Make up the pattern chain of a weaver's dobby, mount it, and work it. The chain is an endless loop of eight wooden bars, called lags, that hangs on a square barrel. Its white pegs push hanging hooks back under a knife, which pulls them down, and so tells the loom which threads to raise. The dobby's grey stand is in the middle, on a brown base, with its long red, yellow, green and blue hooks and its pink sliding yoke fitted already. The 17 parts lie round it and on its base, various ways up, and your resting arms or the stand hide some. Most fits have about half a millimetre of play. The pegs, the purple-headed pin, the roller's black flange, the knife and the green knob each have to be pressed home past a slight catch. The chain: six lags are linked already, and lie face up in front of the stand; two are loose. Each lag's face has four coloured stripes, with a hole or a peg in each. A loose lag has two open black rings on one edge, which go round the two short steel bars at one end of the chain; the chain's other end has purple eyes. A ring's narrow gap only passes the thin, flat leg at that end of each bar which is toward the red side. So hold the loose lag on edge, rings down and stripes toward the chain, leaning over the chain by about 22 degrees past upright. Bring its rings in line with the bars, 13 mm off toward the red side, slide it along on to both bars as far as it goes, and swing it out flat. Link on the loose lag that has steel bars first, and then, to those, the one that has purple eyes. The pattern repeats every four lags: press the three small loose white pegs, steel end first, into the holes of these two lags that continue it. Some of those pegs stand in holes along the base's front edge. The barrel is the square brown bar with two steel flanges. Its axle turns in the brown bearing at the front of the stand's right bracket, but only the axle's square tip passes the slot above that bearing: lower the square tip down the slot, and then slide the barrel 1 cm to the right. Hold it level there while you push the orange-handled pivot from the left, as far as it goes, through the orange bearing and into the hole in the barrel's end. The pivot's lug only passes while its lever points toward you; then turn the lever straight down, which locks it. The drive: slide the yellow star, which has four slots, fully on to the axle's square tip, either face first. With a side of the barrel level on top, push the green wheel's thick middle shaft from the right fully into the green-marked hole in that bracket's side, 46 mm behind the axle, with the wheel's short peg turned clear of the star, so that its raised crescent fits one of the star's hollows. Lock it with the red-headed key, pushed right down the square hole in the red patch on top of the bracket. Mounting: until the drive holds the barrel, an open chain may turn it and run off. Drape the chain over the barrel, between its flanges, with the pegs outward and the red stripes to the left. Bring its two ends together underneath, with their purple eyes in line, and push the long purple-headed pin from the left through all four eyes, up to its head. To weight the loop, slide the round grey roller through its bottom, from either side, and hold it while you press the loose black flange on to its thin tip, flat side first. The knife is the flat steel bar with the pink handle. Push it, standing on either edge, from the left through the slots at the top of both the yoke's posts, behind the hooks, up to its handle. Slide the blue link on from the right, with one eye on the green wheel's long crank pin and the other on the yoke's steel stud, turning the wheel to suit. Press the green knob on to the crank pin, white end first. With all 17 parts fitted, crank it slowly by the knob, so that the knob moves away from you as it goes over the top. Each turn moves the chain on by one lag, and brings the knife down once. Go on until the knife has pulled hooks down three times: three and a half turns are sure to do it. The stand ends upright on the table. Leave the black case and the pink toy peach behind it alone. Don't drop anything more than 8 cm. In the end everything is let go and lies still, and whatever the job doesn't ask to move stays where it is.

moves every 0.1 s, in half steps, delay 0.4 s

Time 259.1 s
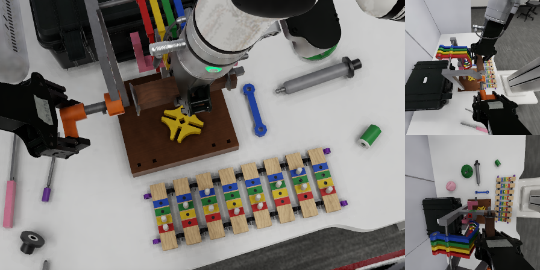C570 R493646322478596516528522406025e564574306 L464645310547588513528499404043e433590251

L510500503
L508500502
L508500502
L508500502
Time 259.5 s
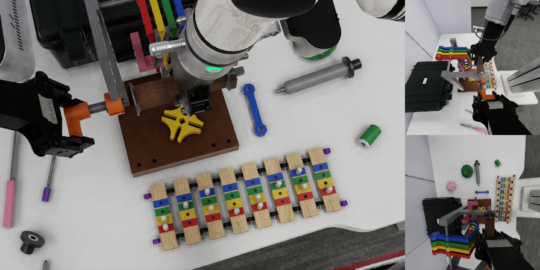C570 R493646322478596516528522406025e564574306 L465645310547588513528499404043e433591251

L508500502
L508500502
L510500503
L510500503
